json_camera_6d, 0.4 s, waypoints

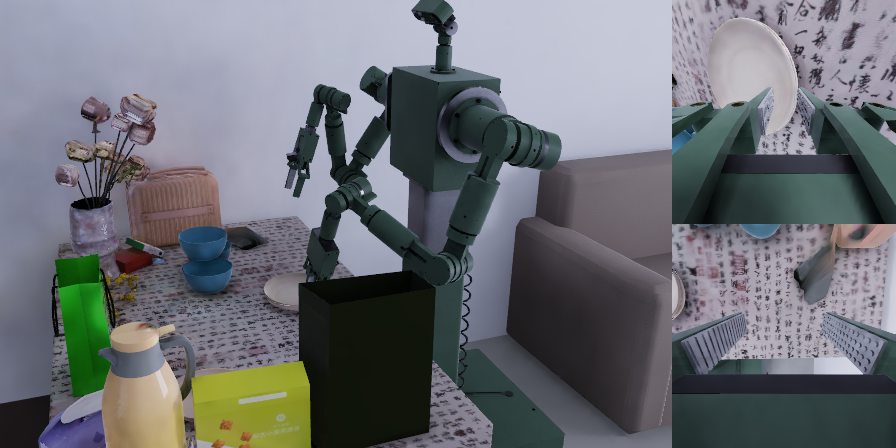R -147 -103 2331, -29 93 24, -33 -33 88, 85. L -67 190 1928, -19 70 69, 40 70 -60, 30. Base. Camera 903, 0 -94 -34
{"right": {"position": [-0.147, -0.103, 2.331], "rotation": [-0.897, -0.180, -0.405, -0.332, -0.332, 0.883], "gripper": 0.085}, "left": {"position": [-0.067, 0.190, 1.928], "rotation": [0.898, -0.158, 0.410, 0.396, 0.697, -0.598], "gripper": 0.030}, "base": [0.000, 0.000, 0.000]}

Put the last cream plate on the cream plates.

{"right": {"position": [-0.147, -0.103, 2.331], "rotation": [-0.897, -0.180, -0.405, -0.332, -0.332, 0.883], "gripper": 0.085}, "left": {"position": [-0.064, 0.156, 1.881], "rotation": [0.838, -0.190, 0.512, 0.489, 0.678, -0.549], "gripper": 0.032}, "base": [0.000, 0.000, 0.000]}
